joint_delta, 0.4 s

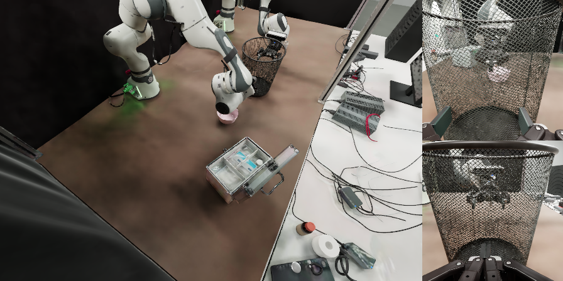R joints 0 38 3 -112 86 103 -150, 569 -243 138, 0 98 -19, 100 0 0, 0. L joints -15 48 -20 -95 -99 128 145, 565 -28 146, 2 -98 -18, -100 -2 0, 88. Camera 824 -1099 768, -30 49 -82, 85 53 1

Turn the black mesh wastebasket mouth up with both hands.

R506512506508504499496501 L492516497516494502507499
